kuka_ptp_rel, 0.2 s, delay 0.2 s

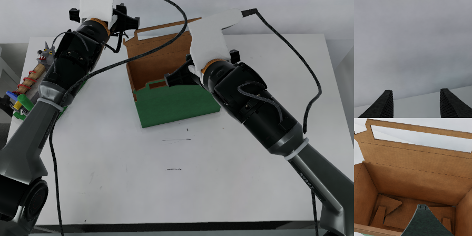R joints 42 97 -99 -19 52 24, 381 -22 312, 70 30 -64, 39 -92 0, 0. L joints -20 103 -99 20 28 -21, 533 153 299, 88 -7 -47, -12 -99 -7, 40. Camera 4 -3 850, 42 1 -91, 0 -100 -1

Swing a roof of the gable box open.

R: PTP_REL {A1 0.04, A2 -0.08, A3 0.24, A4 -0.18, A5 -0.17, A6 0.18}
L: PTP_REL {A1 0.77, A2 0.60, A3 0.18, A4 1.45, A5 2.02, A6 -3.99}
L: GRIP(40.5)
